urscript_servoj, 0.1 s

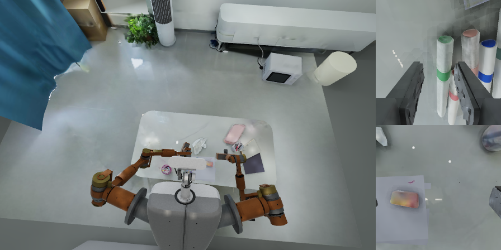R joints 142 -84 -87 -117 2 107 16, 324 -293 234, 27 0 -96, -1 -100 0, 84. L joints 0 94 0 -51 -42 80 23, 354 77 36, 7 25 -97, -95 30 1, 21. Camera 77 -2 1591, 34 2 -94, 8 -100 1
servoj([2.4720, -1.4602, -1.5112, -2.0445, 0.0300, 1.8609, 0.2761]) # right
rq_move(0) # right
servoj([0.0045, 1.6475, -0.0023, -0.8945, -0.7284, 1.3896, 0.4080]) # left
rq_move(192) # left

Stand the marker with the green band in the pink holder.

servoj([2.4688, -1.4646, -1.5176, -2.0413, 0.0281, 1.8597, 0.2773]) # right
servoj([0.0065, 1.6522, -0.0002, -0.8801, -0.7311, 1.3784, 0.4172]) # left
rq_move(194) # left
